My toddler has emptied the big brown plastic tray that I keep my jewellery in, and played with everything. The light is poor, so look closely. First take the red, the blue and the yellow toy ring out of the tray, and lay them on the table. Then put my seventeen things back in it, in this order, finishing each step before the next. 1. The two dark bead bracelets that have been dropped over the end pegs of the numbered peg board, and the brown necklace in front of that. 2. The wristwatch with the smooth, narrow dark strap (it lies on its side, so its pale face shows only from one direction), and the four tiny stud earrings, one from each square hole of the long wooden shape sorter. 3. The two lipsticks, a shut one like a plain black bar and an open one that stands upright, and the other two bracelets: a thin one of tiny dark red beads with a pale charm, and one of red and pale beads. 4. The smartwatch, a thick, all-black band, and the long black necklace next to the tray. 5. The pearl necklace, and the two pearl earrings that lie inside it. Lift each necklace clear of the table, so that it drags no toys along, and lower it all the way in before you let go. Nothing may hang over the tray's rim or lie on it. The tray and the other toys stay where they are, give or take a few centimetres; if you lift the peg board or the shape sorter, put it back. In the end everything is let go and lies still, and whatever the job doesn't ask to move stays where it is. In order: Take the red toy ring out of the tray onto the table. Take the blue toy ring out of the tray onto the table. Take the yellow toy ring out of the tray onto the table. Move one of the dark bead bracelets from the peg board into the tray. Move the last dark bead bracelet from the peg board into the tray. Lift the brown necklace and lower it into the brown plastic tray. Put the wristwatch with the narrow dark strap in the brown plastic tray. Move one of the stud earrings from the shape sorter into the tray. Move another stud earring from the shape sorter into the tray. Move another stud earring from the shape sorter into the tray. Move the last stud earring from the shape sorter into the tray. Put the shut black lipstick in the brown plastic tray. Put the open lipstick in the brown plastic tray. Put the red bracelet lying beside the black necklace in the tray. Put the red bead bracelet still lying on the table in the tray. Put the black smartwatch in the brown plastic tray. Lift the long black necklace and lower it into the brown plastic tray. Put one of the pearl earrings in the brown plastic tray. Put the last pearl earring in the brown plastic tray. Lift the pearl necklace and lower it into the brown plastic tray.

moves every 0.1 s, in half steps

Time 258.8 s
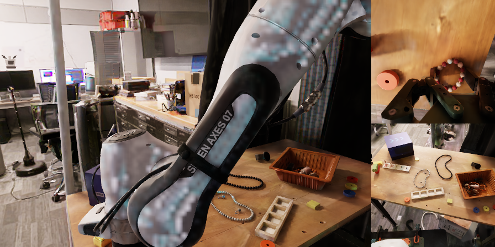C515 R474618344500600500560500420052e566481330

R504498498
R504498498
R504498498
hold
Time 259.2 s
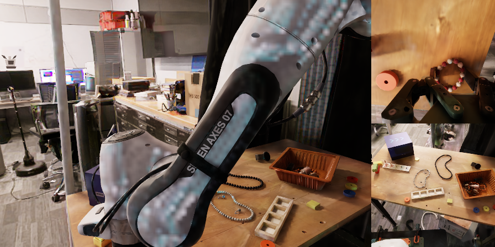C515 R474619344500600500560500420052e566481329

hold
hold
R500472500
R500446500
R504408502
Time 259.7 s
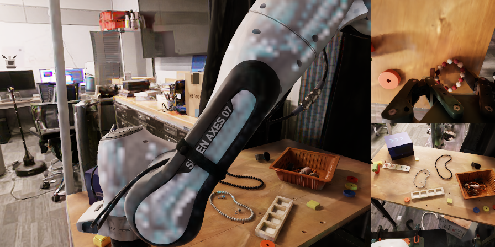C515 R474616345501600501560500420052e568480329

R508378500
R523378511
R539390522
R560424541
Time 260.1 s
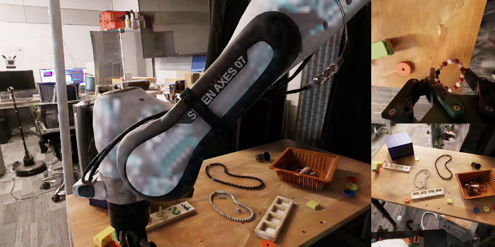C515 R475599348501600502559501420052e575475324

R575456552496496502490
R587482559496496502490
R591496559496498502490
R591500559496498504490
